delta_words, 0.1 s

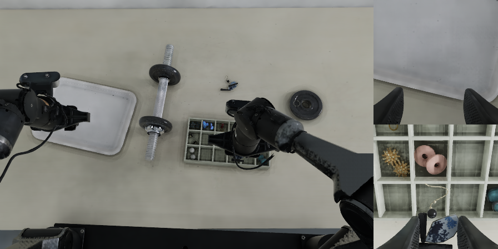R 125 779 225, 1 100 -2, 99 -1 -10, 32. L -301 707 284, 0 96 26, 100 0 -1, 50. Camera 855, -1 93 36, 100 1 0

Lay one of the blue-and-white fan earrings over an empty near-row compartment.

R right 1 down 3 near 1 tipaway 0 close 5 L right 0 close 1
